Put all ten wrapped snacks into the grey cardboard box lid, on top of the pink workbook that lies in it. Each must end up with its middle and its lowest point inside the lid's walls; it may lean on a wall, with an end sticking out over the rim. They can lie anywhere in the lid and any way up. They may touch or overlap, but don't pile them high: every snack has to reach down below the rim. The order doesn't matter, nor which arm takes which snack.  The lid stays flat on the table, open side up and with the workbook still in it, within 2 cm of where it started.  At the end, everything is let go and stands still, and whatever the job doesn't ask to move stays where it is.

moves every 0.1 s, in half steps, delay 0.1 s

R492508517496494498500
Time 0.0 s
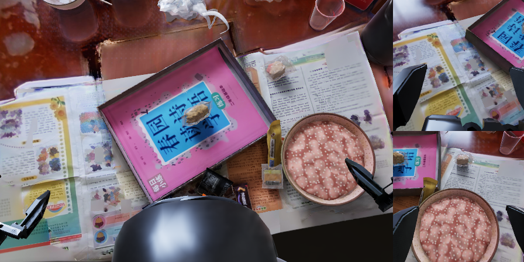C577 R566632272461559571588501547082e573628210 L431635259528558576595493470082e437633198

R482516532493486493500
R472530555482468482489
R466542571473456473489
R465548573470444464488e546420590
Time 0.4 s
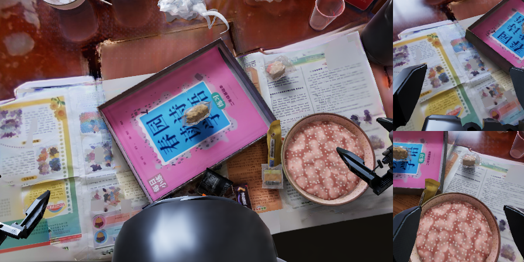C577 R562634279456565562581499559075e577624217 L431635259528558576595493470082e437633198

R466552567470442460493e530414592
R465550558474436461491
R467548557481436458494
R474554551485436452492
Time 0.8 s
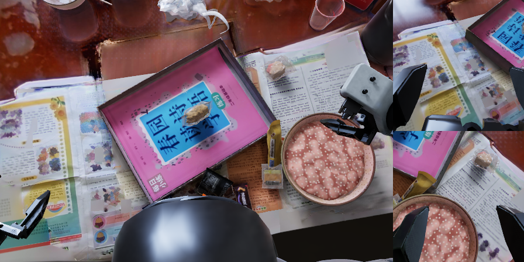C577 R556640293457583535552491585062e581611235 L431635259528558576595493470082e437633198

R482556550490434447494
R488560551498434445491
R490560551504432444494
R489556559512432445500e455500561
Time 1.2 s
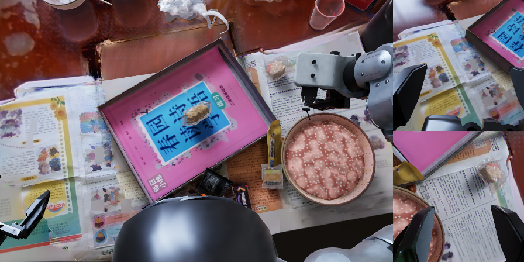C577 R550649303471594517509485598051e575608251 L431635259528558576595493470082e437633198

R486552567520430448500e451498557
R484550569523440458500
R483550564522446466500
R488532555519464478500
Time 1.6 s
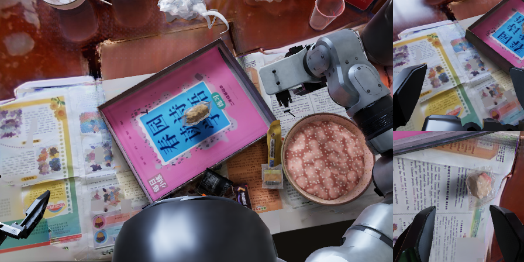C577 R545660313491598518466480592050e567610261 L431635259528558576595493470082e437633198

R493516545514476485500
R497500530509490493500
R499490522506496497500
R496484516506498499500
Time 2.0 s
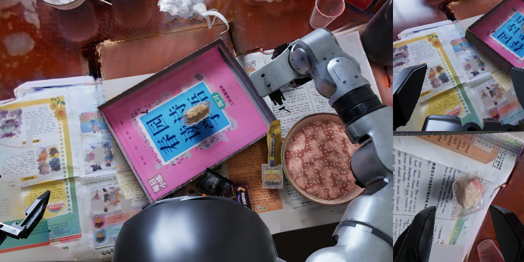C577 R544666318496598522452479585050e561612264 L431635259528558576595493470082e437633198

R494482515506498501500
R492482513508498501500
R492482513508498503500
R490480513506498503500
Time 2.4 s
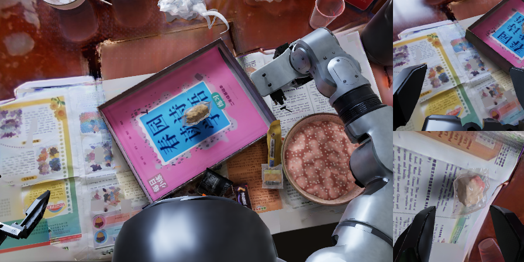C577 R545666319497598522452479585050e561612264 L431635259528558576595493470082e437633198

R494482513
R495482511
R492482513506498501500
R490480513506498501500
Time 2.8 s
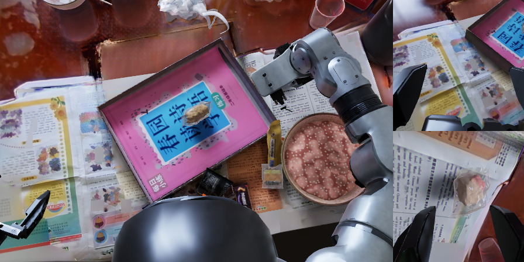C577 R545666319497598522452479585050e561612264 L431635259528558576595493470082e437633198

R490480513506498503500
R490482513506498503500
R490482513506498503500
R490480513506498503500
R490482513506498503500
R490482513506498501500
R492480513506500501500
R490480513506500503500
R490482513506498503500
R490482513506498503500
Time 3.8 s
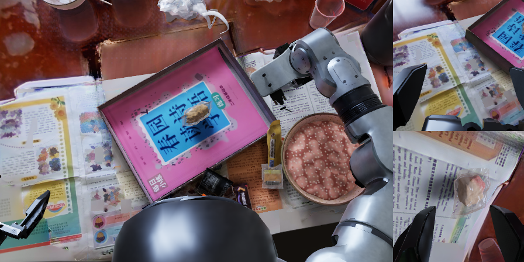C577 R545666318497598522452480585050e561612264 L431635259528558576595493470082e437633198

R490482513506498503500
R492480515508498503500
R492482513506498503500
R492482513506498501500
R492482513506500501500
R492482513506500501500
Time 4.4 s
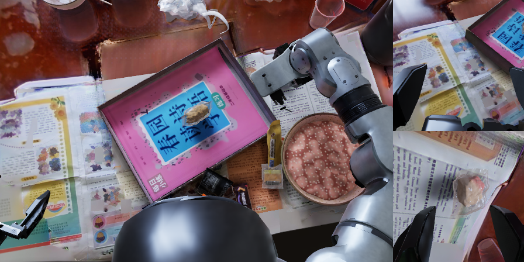C577 R545666319497598522452479585050e561612264 L431635259528558576595493470082e437633198

R493494529517496506522
R491506545527490513522
R491526547527490513512
R493538540521492508500
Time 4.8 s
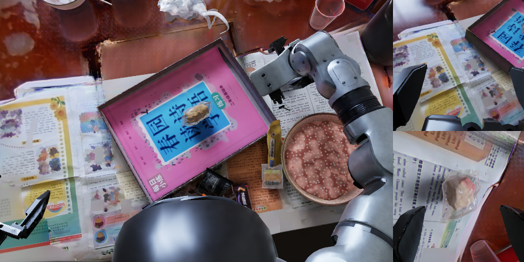C577 R544668322492595530451470582070e560613264 L431635259528558576595493470082e437633198

R497530528514496504500
R499520522510498501500
R502504516506500501494
R498492514506500501494
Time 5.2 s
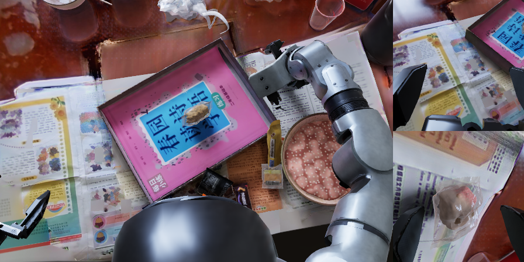C577 R543675326488593535450464579070e556616266 L431635259528558576595493470082e437633198

R497494508502498500486
R495492507502498500486
R497490508502500498486
R493488509504498500486
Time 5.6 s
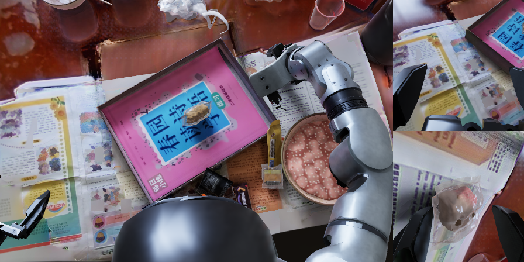C577 R544676326488593535450464579052e556616266 L431635259528558576595493470082e437633198

R493488509504498500486
R495486509504498500486
R495460509504498500486
R495432509504498500486
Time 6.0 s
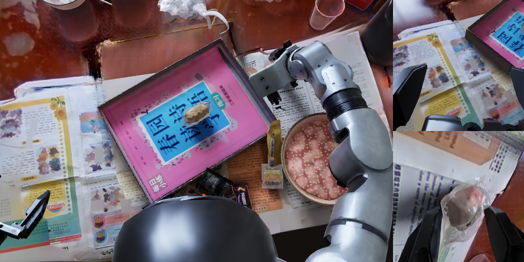C577 R544676325489593535450465579037e556616266 L431635259528558576595493470082e437633198

R491418509506498503486
R481420508506498505486
R479440512505498507493
R480460514505498507493
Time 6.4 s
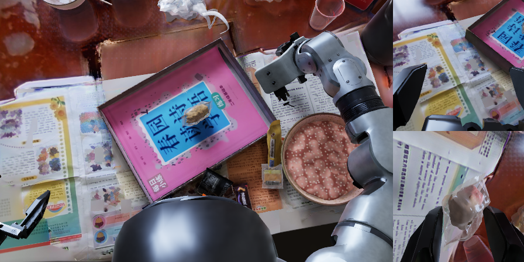C577 R545667325491593535449466579036e561613264 L431635259528558576595493470082e437633198

R486474515506500505493
R488476513506500505490
R490476513506500505490
R488476515506500505490
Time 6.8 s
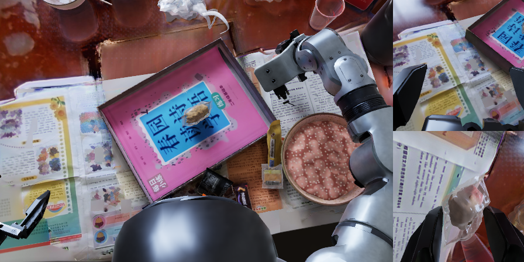C577 R545665325491593534449466579036e561612264 L431635259528558576595493470082e437633198

R488476515506500505490
R488478515506500505490
R488478513506498505490
R488478513507498505490
R488478513507498505490
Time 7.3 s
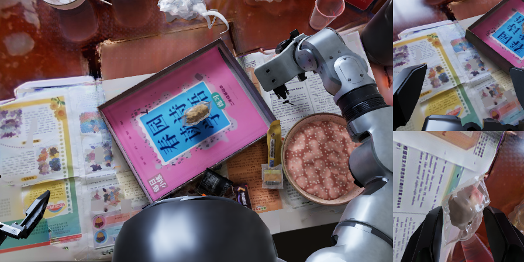C577 R545665325491594534449466579035e561612265 L431635259528558576595493470082e437633198

R488478515507500505490
R490478513506500505490
R490478513506500505490
R490478513506500505490
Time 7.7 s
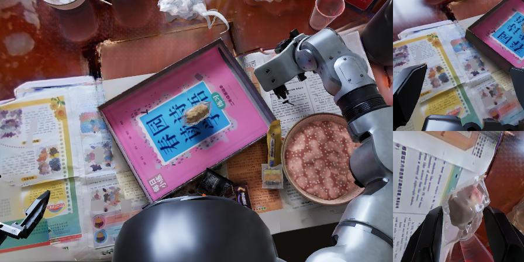C577 R544665325490593535449465579035e561612264 L431635259528558576595493470082e437633198

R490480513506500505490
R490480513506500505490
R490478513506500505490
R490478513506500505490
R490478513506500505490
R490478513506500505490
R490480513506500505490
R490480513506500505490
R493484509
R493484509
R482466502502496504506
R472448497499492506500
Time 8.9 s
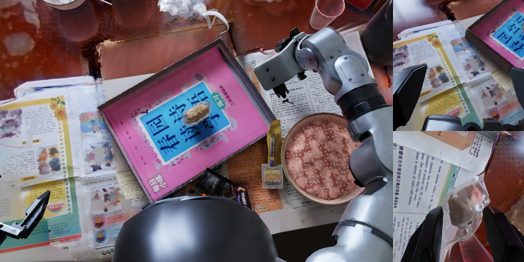C577 R544664325490593535449465579035e561612265 L431635259528558576595493470082e437633198

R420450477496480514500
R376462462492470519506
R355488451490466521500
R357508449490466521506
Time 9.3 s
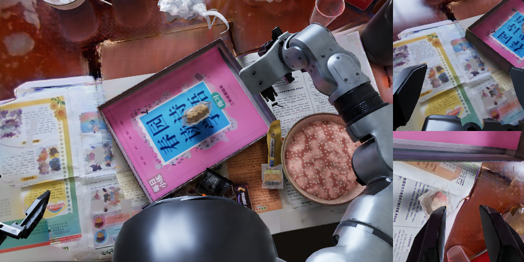C577 R531659320480594528442465574029e561611265 L431635259528558576595493470082e437633198

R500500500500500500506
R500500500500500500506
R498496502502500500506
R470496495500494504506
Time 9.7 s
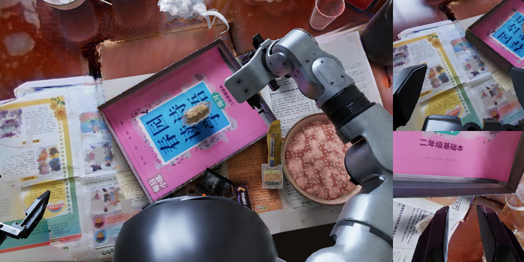C577 R524661317475594524439466572024e560612265 L431635259528558576595493470082e437633198

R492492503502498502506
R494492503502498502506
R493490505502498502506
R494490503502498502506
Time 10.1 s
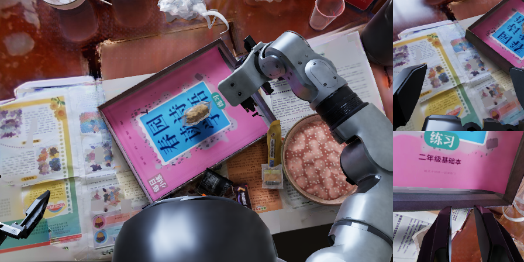C577 R522661316474594523438466571019e559613266 L431635259528558576595493470082e437633198

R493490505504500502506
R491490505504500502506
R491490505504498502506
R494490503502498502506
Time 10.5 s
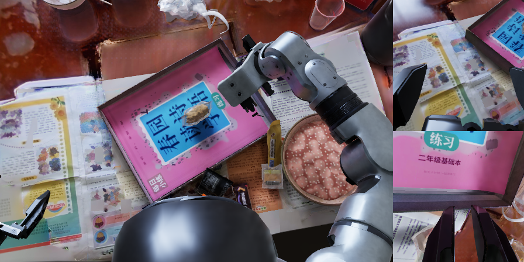C577 R522661316474594523438466571013e558613266 L431635259528558576595493470082e437633198

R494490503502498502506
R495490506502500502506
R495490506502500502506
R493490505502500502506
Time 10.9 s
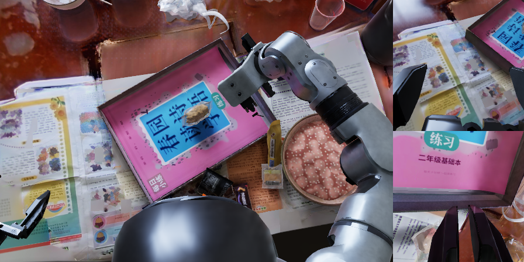C577 R522662316474594523438466571008e558613266 L431635259528558576595493470082e437633198

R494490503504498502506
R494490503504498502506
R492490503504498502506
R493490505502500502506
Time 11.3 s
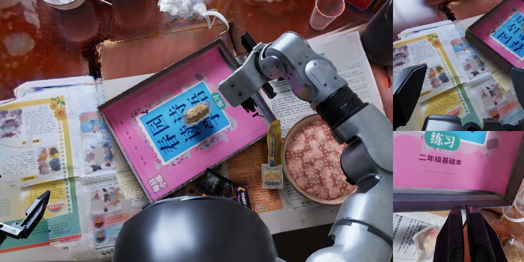C577 R522662316474594523438466571003e559613266 L431635259528558576595493470082e437633198

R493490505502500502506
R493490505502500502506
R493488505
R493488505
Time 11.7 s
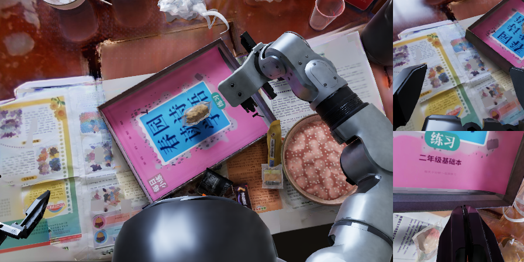C577 R522662316474594523438466571000e559613266 L431635259528558576595493470082e437633198

R509490511505502494536
R526490517505504489536
R557492527508512467540
R579492533508518451529
R580494535508522447524
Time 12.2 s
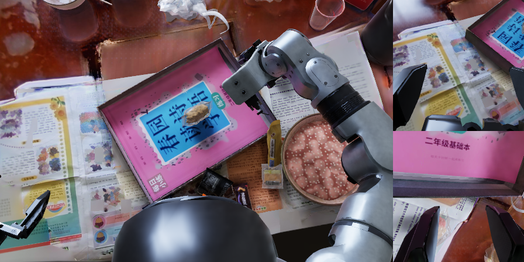C577 R528662318486596524438472573048e558612266 L431635259528558576595493470082e437633198

R577496533506522450512
R560496525504516466505
R548494522505510478500
R524492515503504490500
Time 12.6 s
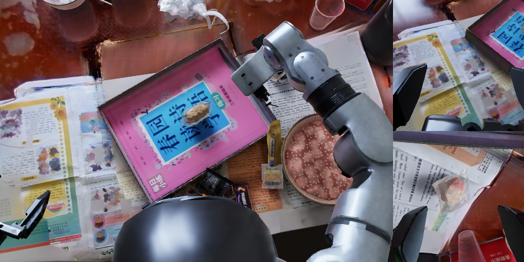C577 R540662322513596526441487579066e555610268 L431635259528558576595493470082e437633198

R509490511505500494500
R499490510
R497488510
R499488508
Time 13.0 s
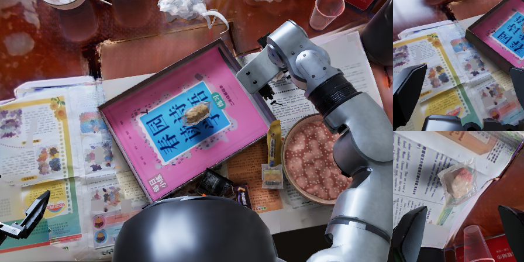C577 R542663322516595525442489581066e555610268 L431635259528558576595493470082e437633198

R497490508
R497490508
R499490508
R497490508
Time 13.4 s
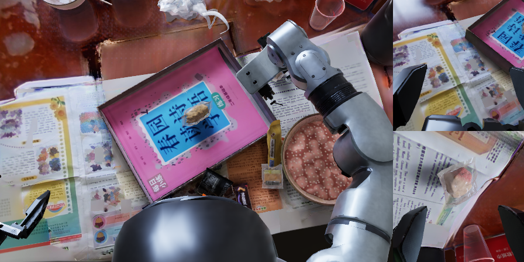C577 R542663322517595525442489581066e555610268 L431635259528558576595493470082e437633198

R497490508
R499490508
R497490508
R497490508
R497490508
R497490508
R497490508
R497490508
R497494506
R500496504
hold
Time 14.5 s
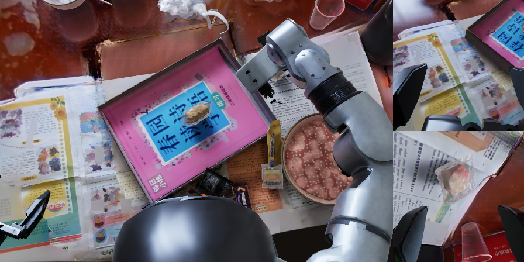C577 R542662323517595527441488580066e554610269 L431635259528558576595493470082e437633198

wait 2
R506516503500494500500
R509534505500488500500
R513556506500482500500
R515568506498480498500
R515564506498486498500
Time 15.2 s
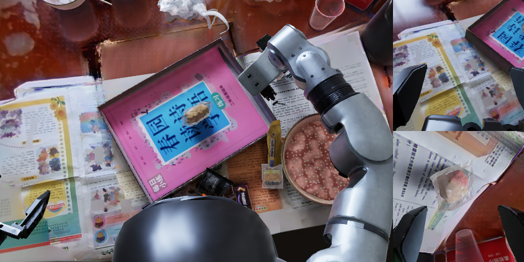C577 R542667324514595529435486575066e553611269 L431635259528558576595493470082e437633198

R519556506
R518540504
R518528504
R516514502
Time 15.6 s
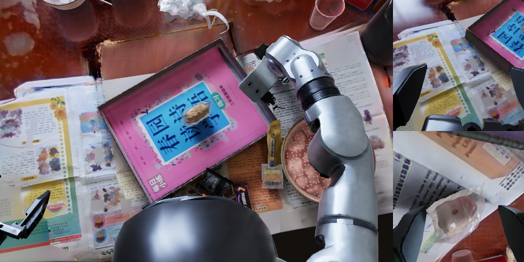C577 R543677326512595529431487572066e546615270 L431635259528558576595493470082e437633198

R512508499
R509508493498500498494
R509508493498500498494
R507508493498500498488
